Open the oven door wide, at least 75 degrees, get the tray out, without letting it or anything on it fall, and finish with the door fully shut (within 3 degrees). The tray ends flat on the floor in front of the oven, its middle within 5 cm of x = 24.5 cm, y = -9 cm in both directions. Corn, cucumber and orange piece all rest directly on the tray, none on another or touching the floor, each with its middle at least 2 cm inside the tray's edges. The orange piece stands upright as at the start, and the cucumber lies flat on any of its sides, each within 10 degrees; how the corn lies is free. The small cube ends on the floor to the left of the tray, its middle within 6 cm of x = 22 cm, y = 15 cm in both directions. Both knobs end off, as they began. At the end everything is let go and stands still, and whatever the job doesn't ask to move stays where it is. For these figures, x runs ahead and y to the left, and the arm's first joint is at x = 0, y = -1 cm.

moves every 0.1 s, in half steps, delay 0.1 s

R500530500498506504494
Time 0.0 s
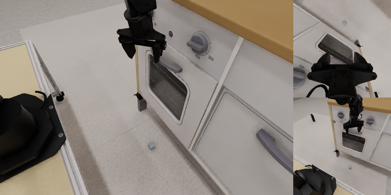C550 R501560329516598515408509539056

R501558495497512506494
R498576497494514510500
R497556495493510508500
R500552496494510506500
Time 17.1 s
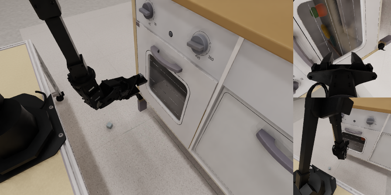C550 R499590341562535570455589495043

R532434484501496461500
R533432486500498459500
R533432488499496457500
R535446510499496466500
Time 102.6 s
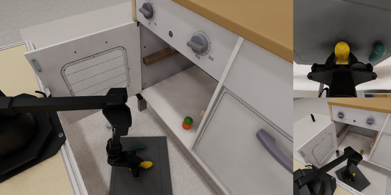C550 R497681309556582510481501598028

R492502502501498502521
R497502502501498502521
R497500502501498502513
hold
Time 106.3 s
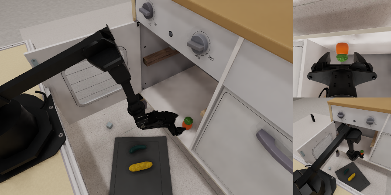C550 R533637332575560526467501594056

R536512511495502512500
R525524507497502511500
R516526504499502507500
R510528501
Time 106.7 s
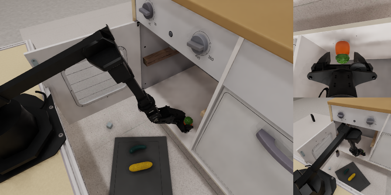C550 R540639335572565525467501594056

R507524501
R505518501
R505518501
R505518501
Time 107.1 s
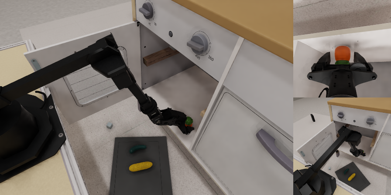C550 R541641335572565525467501594056

R503514501
R500508500
R499500498
R499500498500500500495
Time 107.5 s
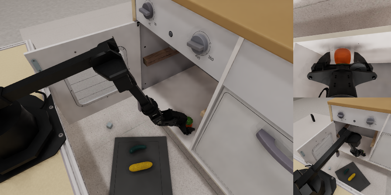C550 R542643336572565525467501594056

R499502498500500500495
R500500500502502499492
R500500500502502499492
R500500500500502500492
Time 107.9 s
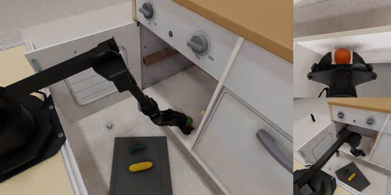C550 R542643336572565525467501594046

R500500500500500500492
R499502498501502502492
R502500499500502500492
R500500500500500500492
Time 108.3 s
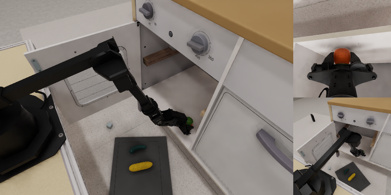C550 R542643336572565525467501594037

R502500499502502499492
R502500499500502500495
R500500500501500502506
hold
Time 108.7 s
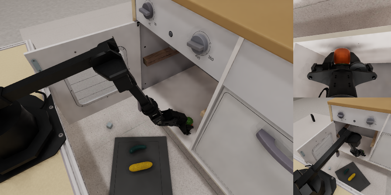C550 R542643336572565525467501594036

hold
hold
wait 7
R471478489
R439458477
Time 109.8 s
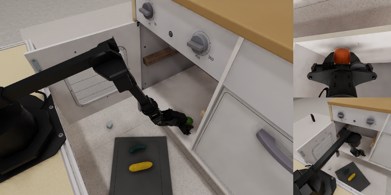C550 R540643335571565525467500595036

R431474468498502504500
R443494465498504504500
R443512461497506506500
R459510473497504506500
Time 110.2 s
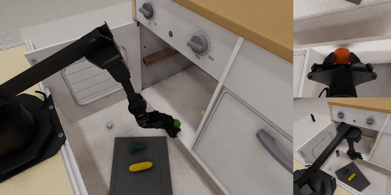C550 R525641330569569523468500595036

R474514466498506504500
R476522458498510501500
R470532451498512504500
R465540446499512505500
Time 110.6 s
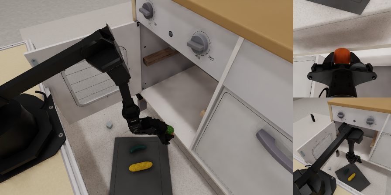C550 R521644323569569520472500596036

R462546441498514504500
R466546436497516502500
R465548435499518503500
R475534452499514503500
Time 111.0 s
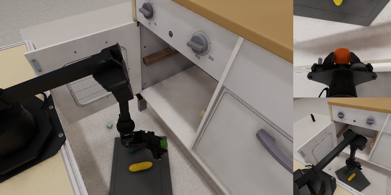C550 R515652313570570513481500598036

R475534452498514501500
R478536446500516496500
R472546435500520496500
R479534452499514498500
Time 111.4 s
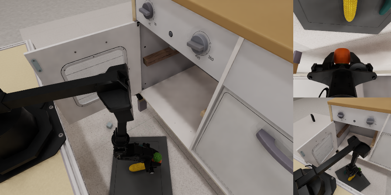C550 R511657305571570508490500599036

R478532457498514497500
R477536451499516494500
R469548442499520494500
R472538454499516498500
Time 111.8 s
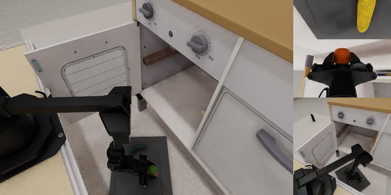C550 R506665294574567498502500600036

R478540469497510499500
R483542478498508497500
R480544477498508497500
R484530484497506499500
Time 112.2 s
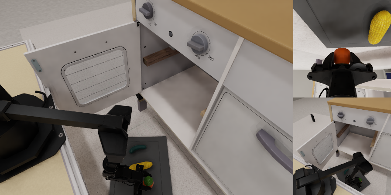C550 R503673289575566494508500600036

R491522489
R494524494
R494524494
R490522494
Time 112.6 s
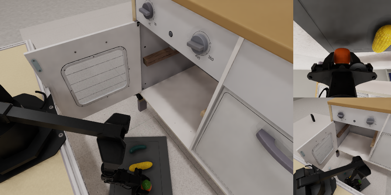C550 R502676288576565493510500600036

R491520496
R494518497
R493518495498502501500
R494510501
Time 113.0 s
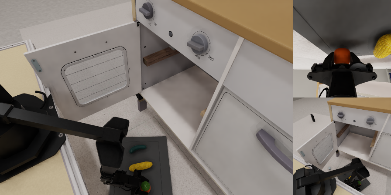C550 R501679288576564492510500599036

R496502505498498501500
R498500504498498501520
R497502499498500501520
R499502498498500501513
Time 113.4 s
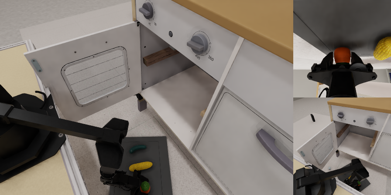C550 R501680288576564492510500599054

hold
hold
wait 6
R495464499503500517500
R489428501503500533500
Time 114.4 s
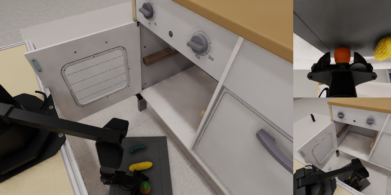C550 R498680288571570493510500599055

R499392510502496536500
R508374518502492531500
R500376537501484527500
R496380550501478522500
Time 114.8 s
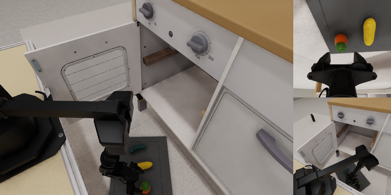C550 R495659291551586496507500600055

R496384558499476519500
R495382560499474514500
R496382562499472510500
R496384562499474505500
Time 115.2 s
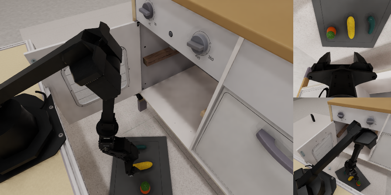C550 R492638302537593503490500600055

R494384563500474500500
R494382563501472495500
R489384562502472492500
R487386563504472491500
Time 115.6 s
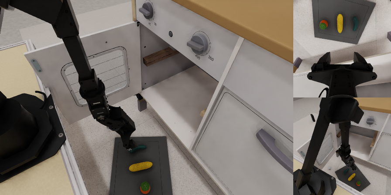C550 R490616313535593509474500596055

R479388560505472488500
R475386561505472485500
R466388561508472486495
R461390561509470483495
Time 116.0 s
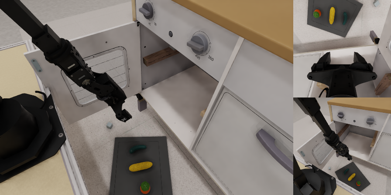C550 R484596324537591518456500590054

R453392559512468481492
R446396558513468483492
R439398558514464485492
R436398557516462484492
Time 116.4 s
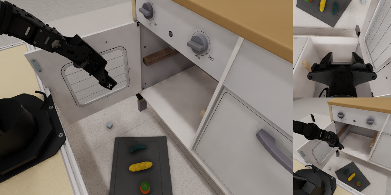C550 R473577334539587532437499578043

R431398557517462486492
R429400557516460488492
R434422554512464493492
R441446545503468498492
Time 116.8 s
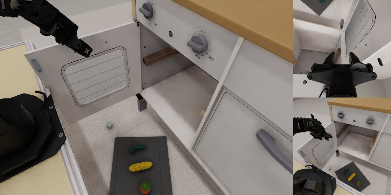C550 R460560344533582548420497559031

R449462536500472500492
R448474539493472504492
R441486543485470506492
R457494534489478504492
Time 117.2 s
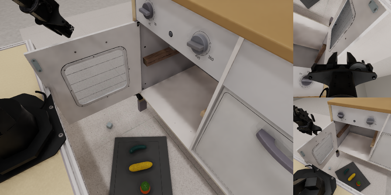C550 R449555352520585549409497542019

R458504531484478504492
R449508536478476506493
R447526537472476507495
R459540528471482505495
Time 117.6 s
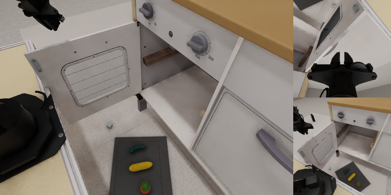C550 R440557358509592539404498528008

R476536518477490504495
R489532509482496501500
R498530504484500500500
R499530503486500499500
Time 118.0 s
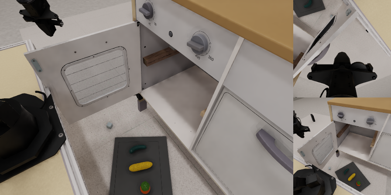C550 R437563360506596527403499524000

R499524503488500500500
R499518503491500500500
R499514503493500499500
R501516502493500499500
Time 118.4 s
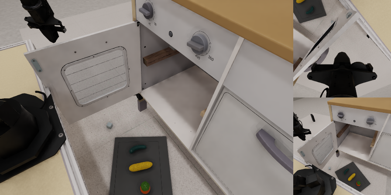C550 R437568360505598519403500523000

R501516502493500499500
R501512502
R501506502
R503502501503502501500
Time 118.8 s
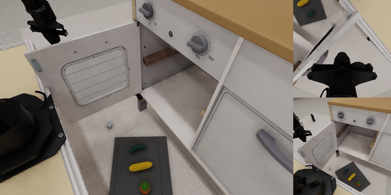C550 R437570359504599515403501523000

hold
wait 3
R517498477502506499500
R531498450503510498500
R525498458503510498500
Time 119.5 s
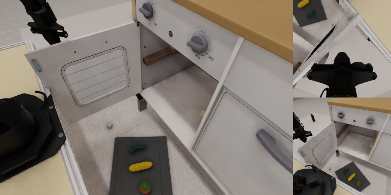C550 R439571355505599515403501526000

R529496458506514499500
R536498445506520499500
R533498449503520498500
R533498449505524497500
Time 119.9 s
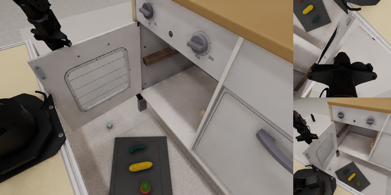C550 R444570347508598518407501536000

R540496445509528495500
R535498452507526496500
R539498455507528496500
R546498451509534495500
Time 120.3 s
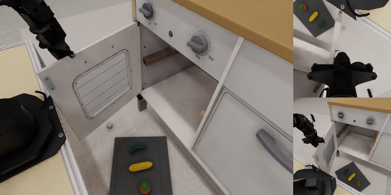C550 R451570338513597521414501551000

R553498444509542492500
R554498446509542492500
R556498449507542492500
R558500453507542492500
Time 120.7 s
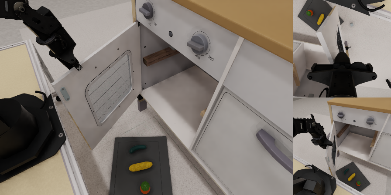C550 R461570329523595521431500572000

R562502455508542491500
R567502455507542489500
R569502460508536486500
R572502466507532484500
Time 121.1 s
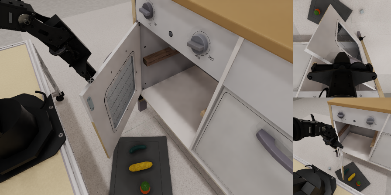C550 R474570322537591520452500588000

R557502475505524488500
R557504479505520488500
R569502479506518483500
R572504477505520481500
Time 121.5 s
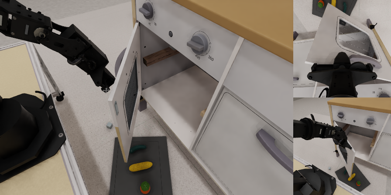C550 R486570318549585518465500594000

R572506482506516483500
R574508488506512483500
R576506489504512484500
R573508495504508484500
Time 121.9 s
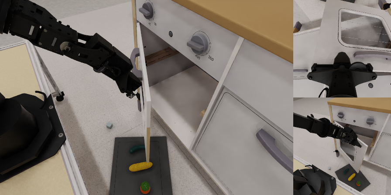C550 R500571316562577517473500596000

R576508500503506482500
R565508502503504485500
R563508506503504485500
R568508510504502484500
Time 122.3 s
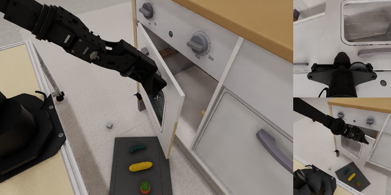C550 R514571317571568518476500597000

R552506507502502487500
R542508508501500490500
R541504511503500489500
R535504510502500492500
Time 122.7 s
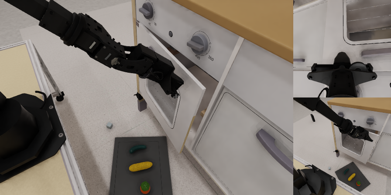C550 R524572319577561518477500597000

R528502512501498493500
R525500511502498492500
R522500510503498494500
R518500508501498495500
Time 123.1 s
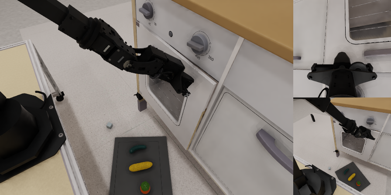C550 R528572321580557520476500597000

R517500509
R517500509500500496500
R513500506
R505500504
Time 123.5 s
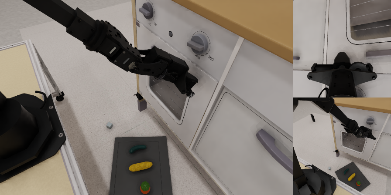C550 R530573321581556519477500597000

R499500505500498500500
R501498506
R503498505
R503498505
R503498505
R503498505
R503498505
R503500505
R503500505
R502498503
R473494497499498505540
R444490491497498511540
R426486487496498514540
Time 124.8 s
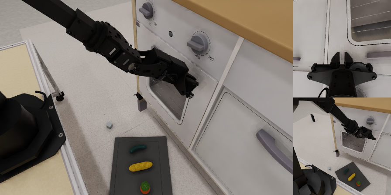C550 R527573320579558519476501597031

R443484489499500510525
R450484494499498507512
R451486498499496505500
R455488498499496505500
